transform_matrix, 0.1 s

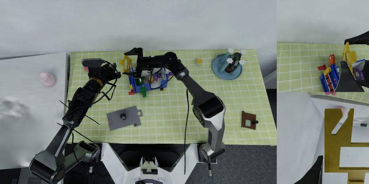R 400 100 262, 15 93 -33, -97 7 -24, 88. L 351 156 339, 82 -27 -51, -16 -95 26, 26. Camera -4 -1 999, 33 5 -94, 0 -100 -6
right matrix: 0.198 -0.968 0.154 0.400 -0.361 0.074 0.930 0.100 -0.911 -0.240 -0.335 0.262; gripper: 0.088
left matrix: 0.552 -0.160 0.818 0.351 0.129 -0.953 -0.273 0.156 0.824 0.257 -0.506 0.339; gripper: 0.026

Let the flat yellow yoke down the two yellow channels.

right matrix: 0.202 -0.965 0.165 0.399 -0.315 0.095 0.944 0.111 -0.927 -0.243 -0.285 0.284; gripper: 0.076
left gripper: 0.025
